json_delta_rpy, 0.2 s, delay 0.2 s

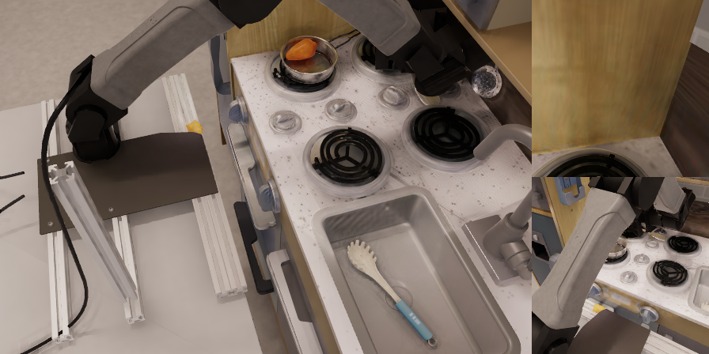R 544 72 101, 30 93 -21, 95 -28 12, 74. Camera 101 -533 675, 17 56 -81, 96 -29 0

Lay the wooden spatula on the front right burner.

{"arm": {"position": {"x": 0.4, "y": 0.1, "z": -0.5}, "rotation": {"roll": 0.1, "pitch": -0.1, "yaw": 0.1}}}
